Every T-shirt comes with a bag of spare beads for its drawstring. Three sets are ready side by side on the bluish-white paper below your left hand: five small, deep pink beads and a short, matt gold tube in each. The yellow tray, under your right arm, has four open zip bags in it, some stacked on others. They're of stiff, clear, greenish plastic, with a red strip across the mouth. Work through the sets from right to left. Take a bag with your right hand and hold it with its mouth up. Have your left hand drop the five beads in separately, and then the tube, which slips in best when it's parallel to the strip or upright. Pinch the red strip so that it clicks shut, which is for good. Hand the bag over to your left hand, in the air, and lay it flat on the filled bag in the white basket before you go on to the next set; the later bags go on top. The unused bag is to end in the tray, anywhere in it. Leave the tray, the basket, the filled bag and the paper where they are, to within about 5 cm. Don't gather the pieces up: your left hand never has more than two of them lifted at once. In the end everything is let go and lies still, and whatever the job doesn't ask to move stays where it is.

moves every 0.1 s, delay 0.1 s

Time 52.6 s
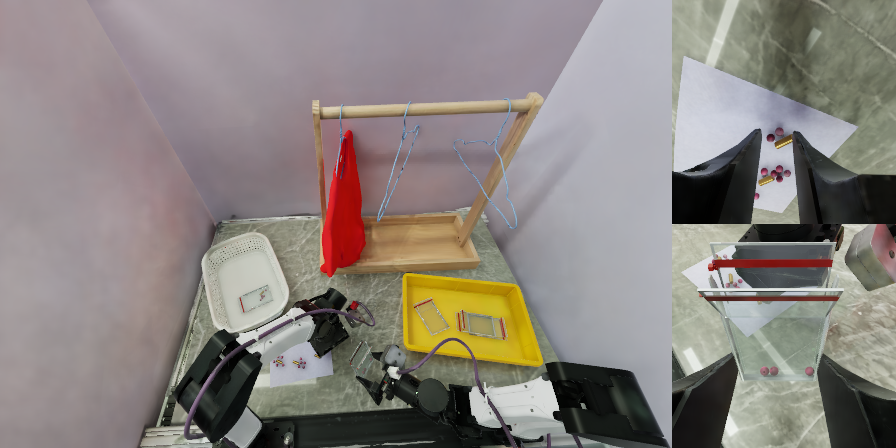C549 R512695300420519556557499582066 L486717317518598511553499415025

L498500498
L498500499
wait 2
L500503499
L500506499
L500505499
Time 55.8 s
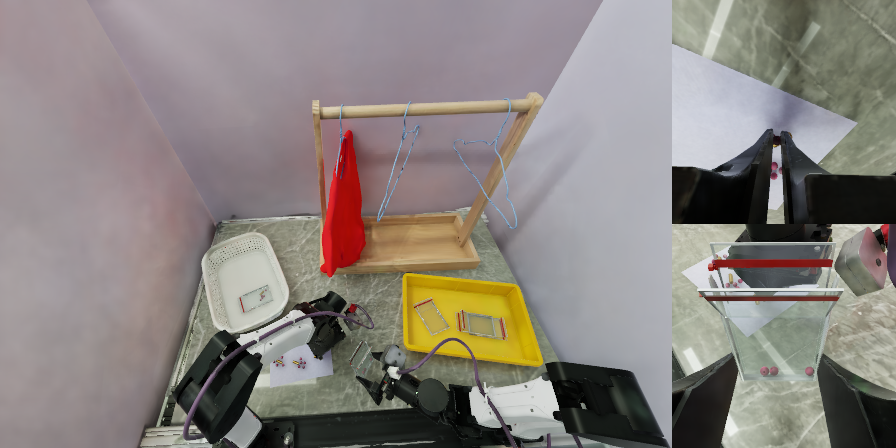C549 R512695300420519556557499582066 L485715315517598511555499417006

L507416483508488489495
L503422478505486491495
L504427476504485492495
L506428476505484492495
L521438478507483491495
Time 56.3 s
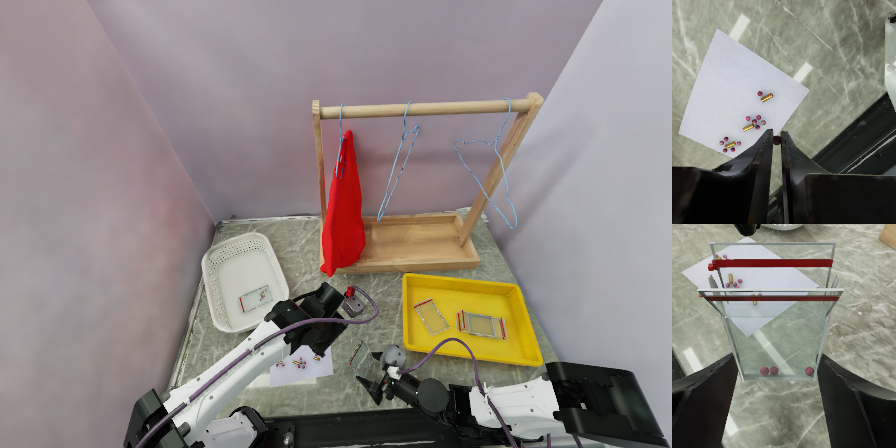C549 R512695300420519556557499582066 L490684310529592526565501424006

L533449480508481490495
L535472486507483492495
L530488495505484494495
L523499503504486495495
L521498507505488495495
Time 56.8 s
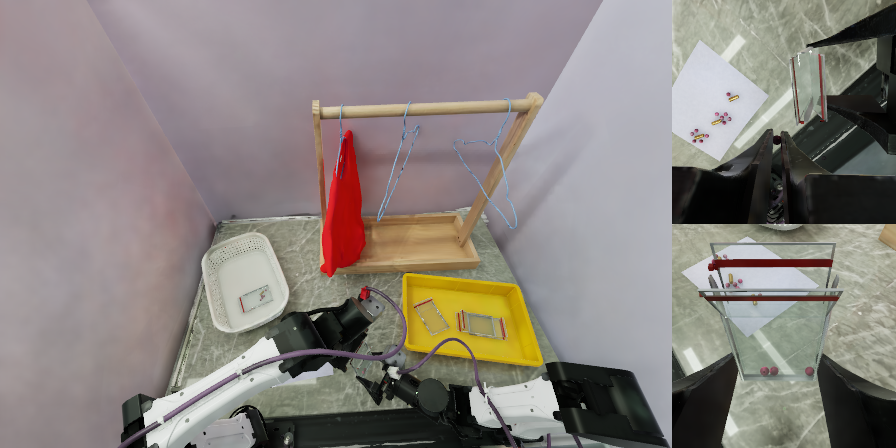C549 R512695300420519556557499582066 L502671302532588536574500433006

L522493507507491493495
L518491508506493493495
L517491508506495493495
L516491509506496493495
L517492508506496493495
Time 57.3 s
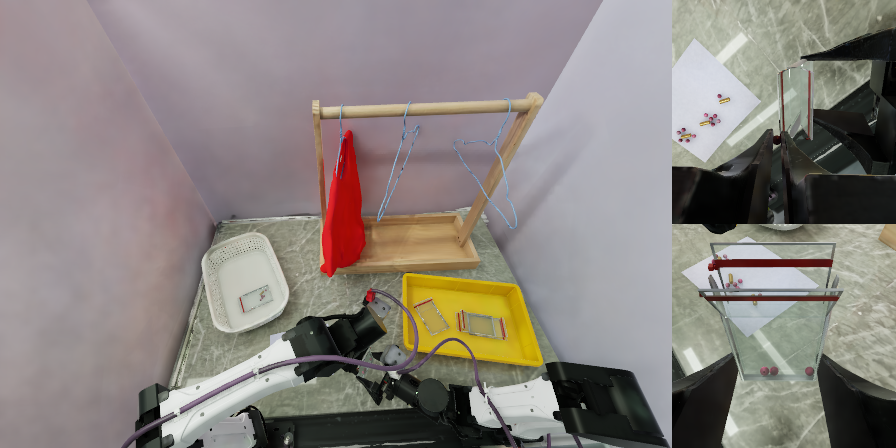C549 R512695300420519556557499582066 L506673302529587540579502439006

L517493507506496493495
L518495506505497494495
L515495507505497494495
L512494507504497495495
L510493507504498495495
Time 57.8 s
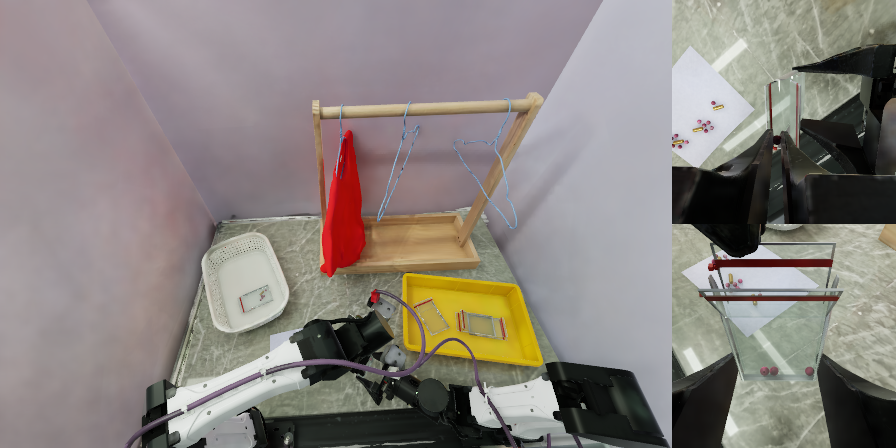C549 R512695300420519556557499582066 L510673301530585543581502441006

L508493507504498495495
L508492507504499495495
L507492507504499496495
L506493505503499496495
L504495504502500497495
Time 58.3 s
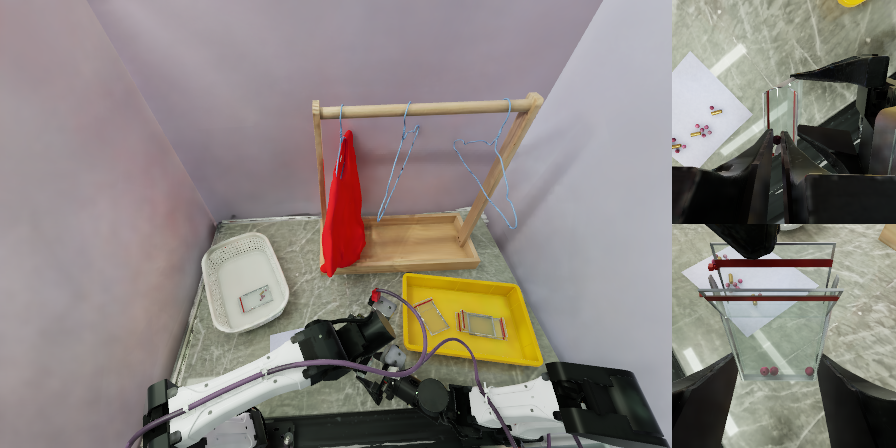C549 R512695300420519556557499582066 L511673303531584545581501442006

L503496502
L501497501
L500497500
L499498500
L499498500
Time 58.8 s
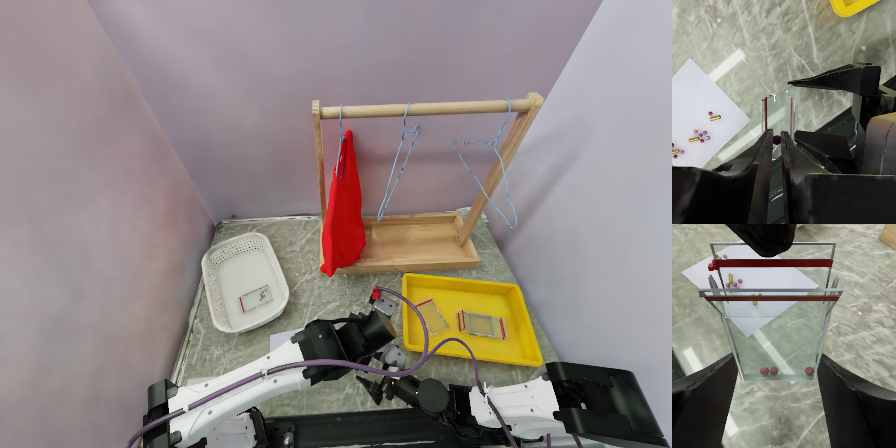C549 R512695300420519556557499582066 L512672303533583546582500442006

L499498500
L499498500
L499498500
L499498500
L499498500
hold
hold
hold
L499501499
L499501500
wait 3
L499496499500500501520
L499490499500500501520
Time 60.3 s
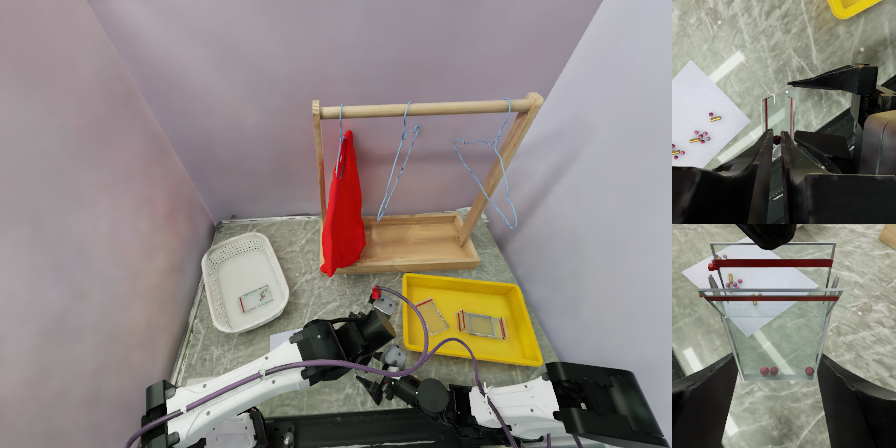C549 R512695300420519556557499582066 L512671303533582546581500442006

L484491497498497502518
L469496494496494504500
L454503491494492506500
L459505491494493505500
L458515491492491506500
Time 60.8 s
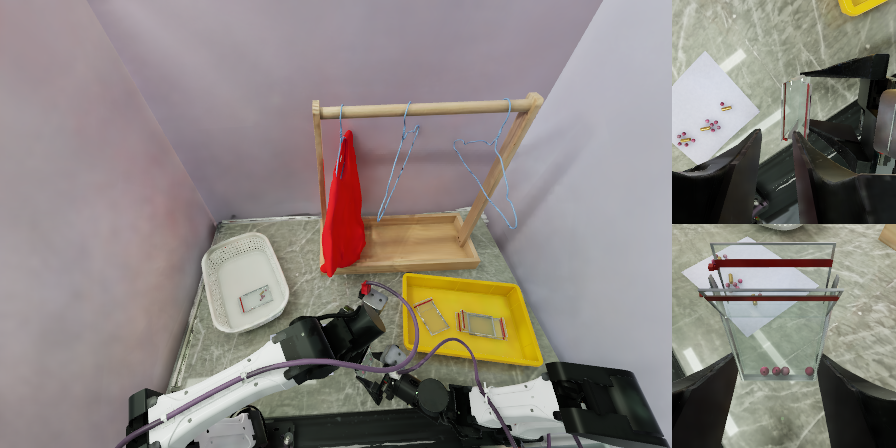C549 R512695300420519556557499582066 L505665303532582548584499445025

L457525492489490508500
L453532493487488509500
L463527493489490508500
L471532496490491506500
L477539500489490506500
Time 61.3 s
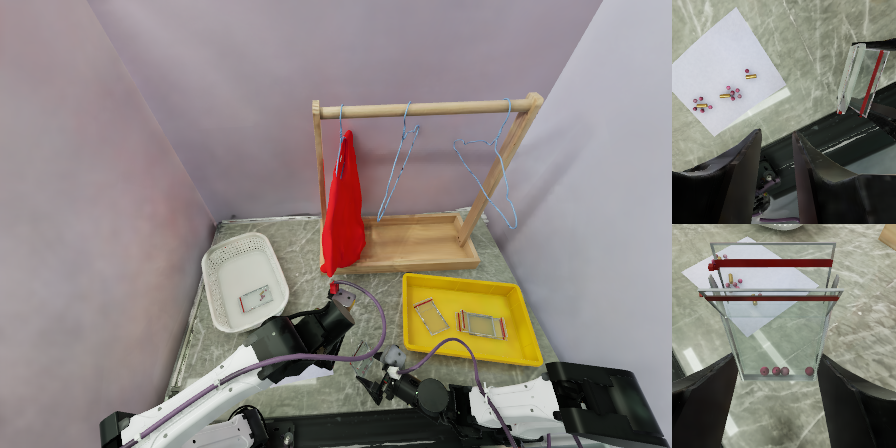C549 R512695300420519556557499582066 L490669303522587544590500456025

L475549504488488506500
L484539505491491504500
L494539508492493502500
L500541511493494501500
L500550515492492502500
